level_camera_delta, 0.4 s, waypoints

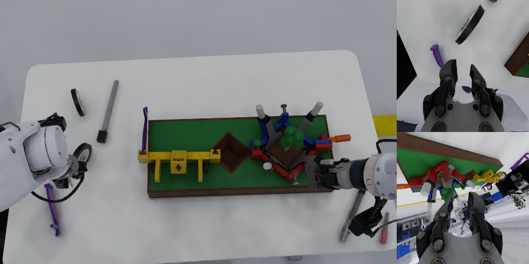R 249 803 251, -50 82 27, -83 -37 -43, 30. L -301 918 279, -1 99 11, 98 -1 21, 27. Camera 1019, 0 92 39, 100 0 0

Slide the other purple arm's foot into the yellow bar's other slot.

R500500500500500500501 L428525455492491499501
